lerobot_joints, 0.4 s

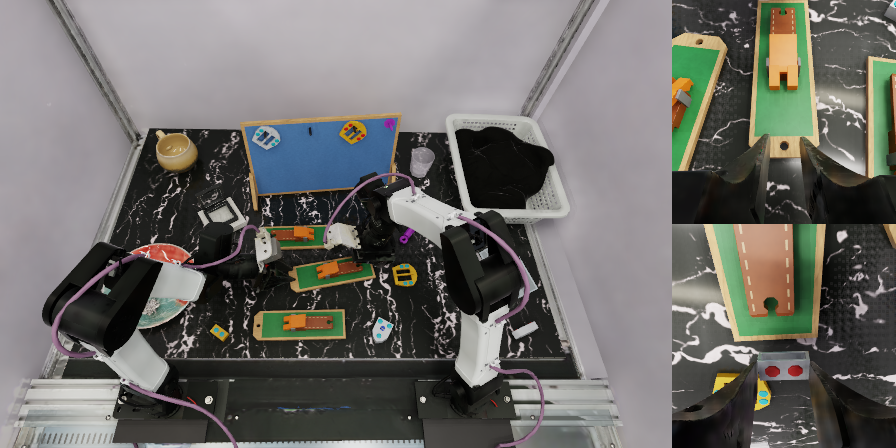R joints 26 113 79 -53 -12 -73, 323 -142 36, -4 21 -98, 99 17 -1, 37. L joints -20 98 28 36 53 28, 272 71 48, 19 -92 -33, -98 -20 0, 22. Camera -124 -21 889, 54 -2 -84, 0 -100 2
{"right_j1.pos": 26.3, "right_j2.pos": 113.2, "right_j3.pos": 79.1, "right_j4.pos": -53.2, "right_j5.pos": -12.5, "right_j6.pos": -73.0, "right_grip.pos": 44, "left_j1.pos": -19.9, "left_j2.pos": 97.7, "left_j3.pos": 28.2, "left_j4.pos": 35.5, "left_j5.pos": 53.5, "left_j6.pos": 28.0, "left_grip.pos": 26}

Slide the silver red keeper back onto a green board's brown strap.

{"right_j1.pos": 27.1, "right_j2.pos": 113.3, "right_j3.pos": 77.6, "right_j4.pos": -51.3, "right_j5.pos": -14.0, "right_j6.pos": -73.1, "right_grip.pos": 31, "left_j1.pos": -19.6, "left_j2.pos": 98.4, "left_j3.pos": 28.0, "left_j4.pos": 36.8, "left_j5.pos": 54.2, "left_j6.pos": 27.4, "left_grip.pos": 26}
